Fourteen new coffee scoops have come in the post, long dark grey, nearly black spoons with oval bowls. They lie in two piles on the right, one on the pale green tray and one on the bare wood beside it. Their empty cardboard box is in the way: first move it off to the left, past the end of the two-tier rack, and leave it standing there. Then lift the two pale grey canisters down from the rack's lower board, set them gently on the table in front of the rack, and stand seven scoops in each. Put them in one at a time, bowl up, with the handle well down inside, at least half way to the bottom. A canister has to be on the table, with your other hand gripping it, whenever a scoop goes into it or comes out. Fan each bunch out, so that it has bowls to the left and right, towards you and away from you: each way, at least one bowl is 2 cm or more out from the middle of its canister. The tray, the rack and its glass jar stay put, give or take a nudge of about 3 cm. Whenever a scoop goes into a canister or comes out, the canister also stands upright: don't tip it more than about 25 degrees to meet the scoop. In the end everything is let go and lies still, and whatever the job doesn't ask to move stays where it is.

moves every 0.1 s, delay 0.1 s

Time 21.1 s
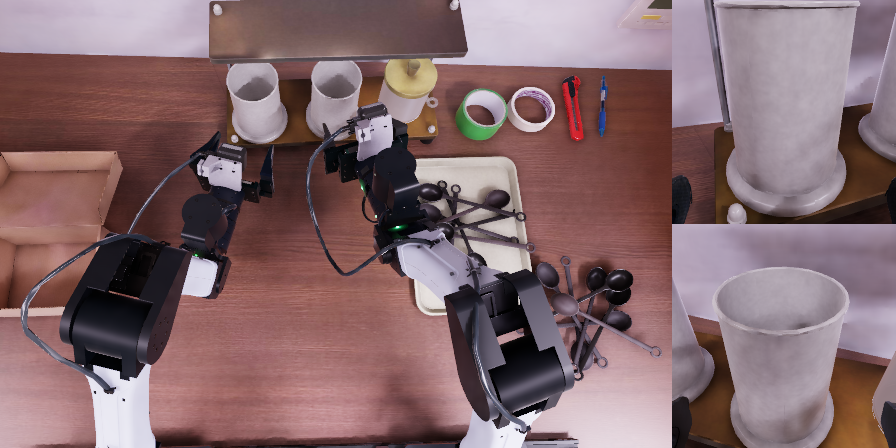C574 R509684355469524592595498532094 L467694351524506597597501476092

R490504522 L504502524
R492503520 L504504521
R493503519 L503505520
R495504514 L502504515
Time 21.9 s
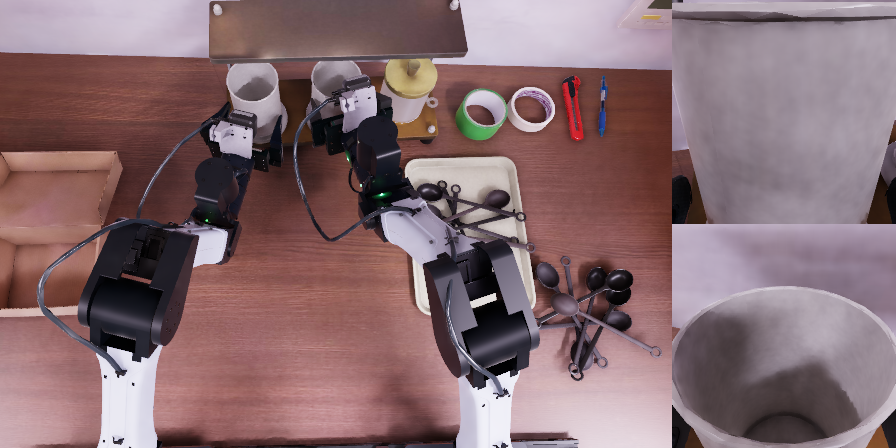C574 R505687365469523592595498533094 L470694363524505597597501476092

R498503508 L501505509
R498503508 L501505509
R498503506 L501505507
R499502504 L500504504
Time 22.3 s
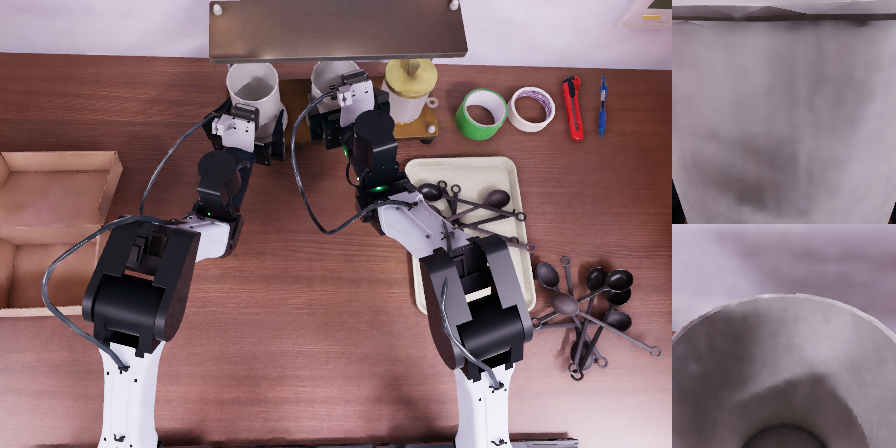C574 R504687368469523592595498533094 L470694365524505597597501476092

R500502501 L499504502
L499504501
L499504501
L499504501
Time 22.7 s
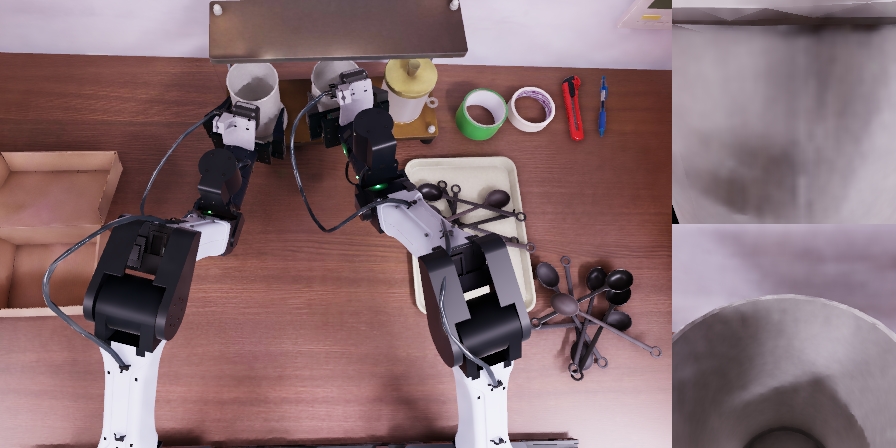C574 R504687369469523592595498533094 L470694366524505597597501476092

L499503500
L499502500
L499502500
L499502500
hold
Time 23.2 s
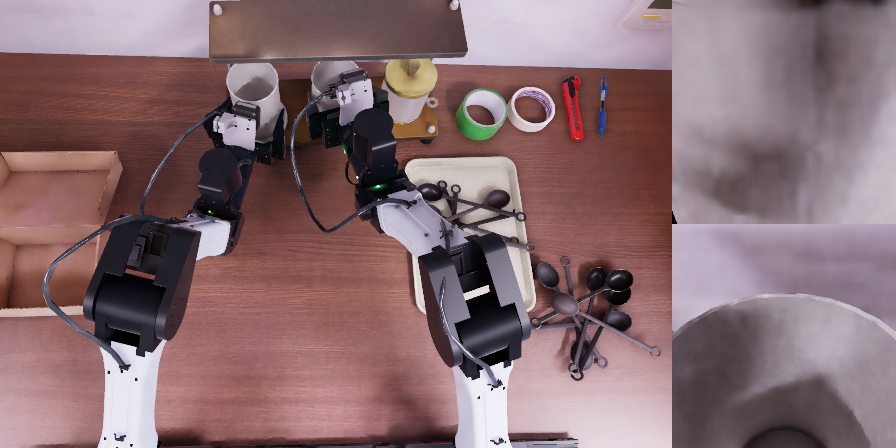C574 R504688369469523592595498533094 L470695366524506597597501476092

hold
hold
hold
R500501500500499500476 L499500500501500500478
R500500500500499500476 L499500500501500500478
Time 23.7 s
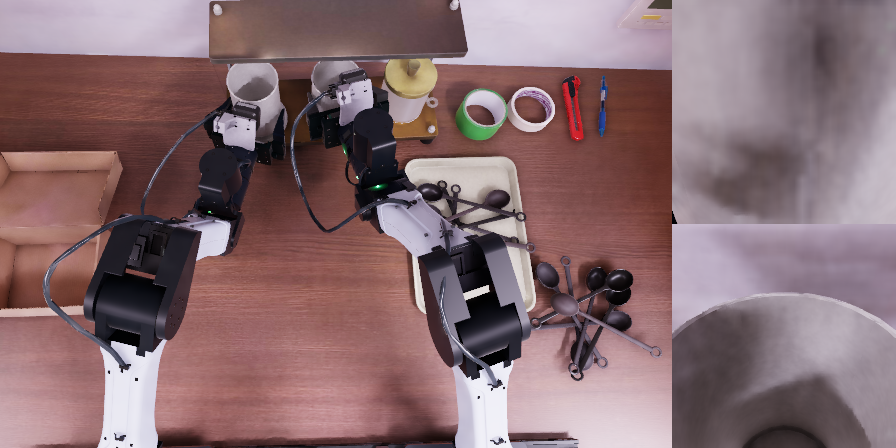C574 R504688369469523592594498533088 L470695366524506597597501476088

R500501500500500500488 L500500500500500500487
R501501501500500500488 L500500500500500500487
R501500501500500500488 L500500500500500500487
R501496500 L500495500
R501491500 L500491500
R500482501 L500482500
R501474500 L500473500
R501474500 L500473500
